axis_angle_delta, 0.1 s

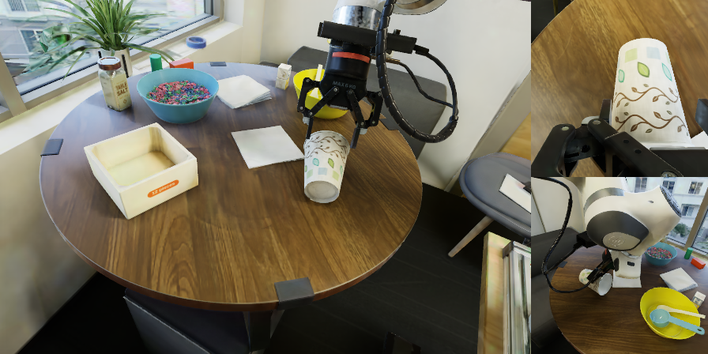R 532 45 80, -19 54 -82, 94 34 1, 78. Camera 423 511 400, 33 -67 -67, -85 -51 10

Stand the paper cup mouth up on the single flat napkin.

position: 0.0 0.0 0.0; rotation: -0.92 0.23 -0.32 0.2; gripper: 7.8
